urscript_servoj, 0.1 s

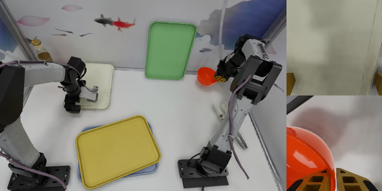R joints -27 135 122 -78 -9 4, 419 -489 77, 6 15 -99, -50 -85 -16, 4. L joints -17 105 62 -40 -3 77, 332 222 21, 15 1 -99, -99 7 -15, 94. Camera -119 1 707, 57 -11 -82, -7 -99 9
servoj([-0.4644, 2.3509, 2.1294, -1.3629, -0.1538, 0.0704]) # right
rq_move(243) # right
servoj([-0.2951, 1.8272, 1.0887, -0.6920, -0.0520, 1.3514]) # left
rq_move(0) # left

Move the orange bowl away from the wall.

servoj([-0.4674, 2.0650, 1.7164, -1.2424, -0.1504, 0.0268]) # right
rq_move(255) # right
servoj([-0.2877, 1.8475, 1.1149, -0.6678, -0.0437, 1.3486]) # left
rq_move(1) # left
